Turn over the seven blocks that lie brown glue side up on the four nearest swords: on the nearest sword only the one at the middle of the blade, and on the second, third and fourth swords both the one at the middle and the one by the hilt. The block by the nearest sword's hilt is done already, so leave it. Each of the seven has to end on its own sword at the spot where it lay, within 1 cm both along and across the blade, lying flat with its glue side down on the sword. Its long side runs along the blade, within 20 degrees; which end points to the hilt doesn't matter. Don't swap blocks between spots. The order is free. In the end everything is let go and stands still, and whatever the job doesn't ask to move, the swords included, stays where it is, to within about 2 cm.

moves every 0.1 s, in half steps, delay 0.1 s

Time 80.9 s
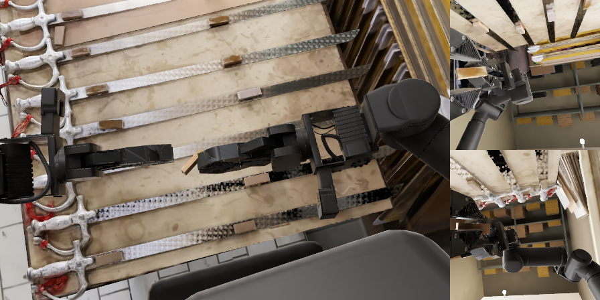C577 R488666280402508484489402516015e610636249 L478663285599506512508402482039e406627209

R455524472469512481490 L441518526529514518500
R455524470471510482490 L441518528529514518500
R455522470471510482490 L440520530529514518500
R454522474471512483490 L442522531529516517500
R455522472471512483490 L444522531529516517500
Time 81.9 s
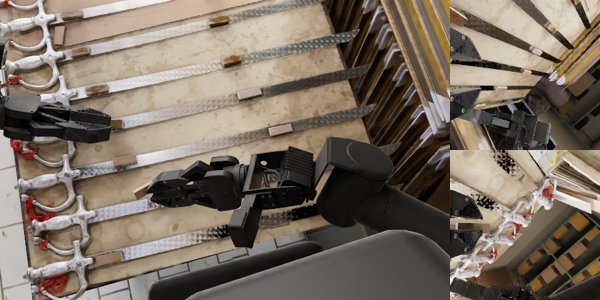C577 R466681271408538494468433567015e601646234 L449675299593536496523434429039e405619224

R465520480471510483490 L471524520529514517500
R470518485471512482490 L478524518529514517500
R475516484471512482490 L483524515529516517500
R479514485471512483490 L487524512529516517500
R482514490471512483490 L489522512529514517500
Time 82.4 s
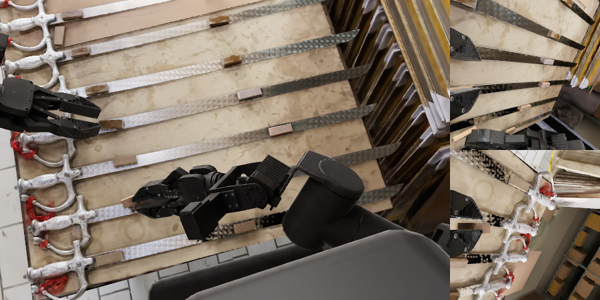C577 R460688268415553492467460585015e591650229 L443681304585552496520460410039e406619227

R484512490471512482490 L492520509529514517500
R485508493473510482490 L495520503529514517500
R488498497485506493490e483500523 L498512500516510510500
R492500500486506491490e485498530 L501512496514510509500
R498510500481508484490 L500514500522512513500
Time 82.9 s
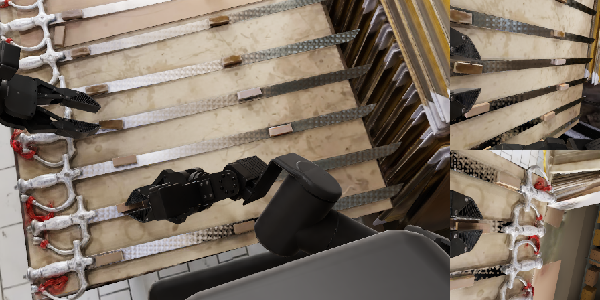C577 R457692266423562487472485595015e581652229 L441685306578563500513484402039e406619226

R490500498486506491490 L500512498516508510500
R492500498489504494490 L501512496511506506500
R496510499488504491490e487496530 L502512498513508507500
R496504501493502494490e497494534 L502510498509506504500
R499504504 L502508498
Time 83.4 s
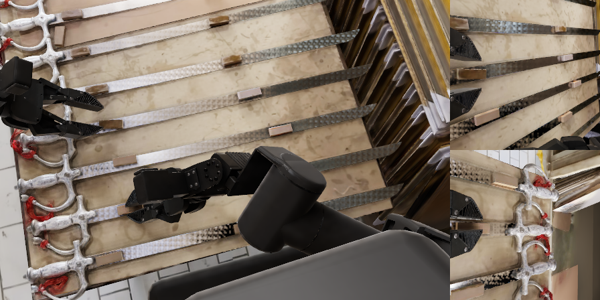C577 R456694265427567483477500597015e576652233 L441688307572569504506500400039e405619224

R500506500 L500510498
R500506498 L502508498
Re506498511 L502506498
Re506498511 L500504498
L500504498
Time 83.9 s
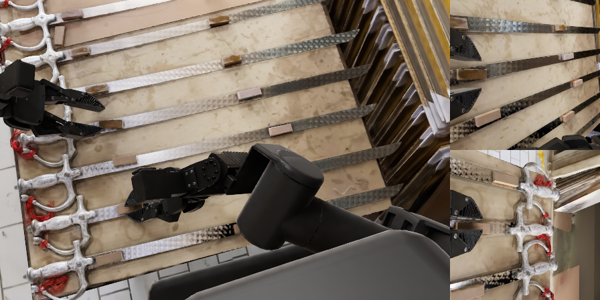C577 R456694266428567483477500597015e577651236 L442688307572569504505501400039e405619224

L500504498
L500504498
hold
hold
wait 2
R500502500498500500527 L502508500
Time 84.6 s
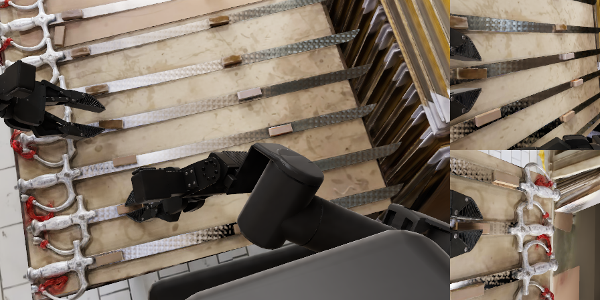C577 R456694266428567482476500597015e577651236 L442689307572569504505500400039e405619224

R500502500498500500527 L506516501500498500500
R500500500500500500521 L508522502
R498496502500500502508 L506526499498498502500
R498496500e508494518 L504520501
Re509494522 L502514500
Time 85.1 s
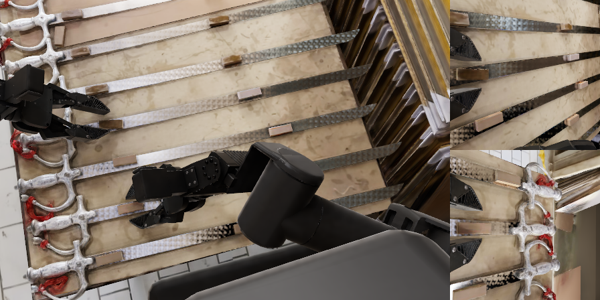C577 R456695266428567482476501597039e577651237 L443693307572569505506500400039e406621224

L500506500500500500469
L500500500500500500469
L500498500500500500477
L500500500502500500493
L500500500502500500493
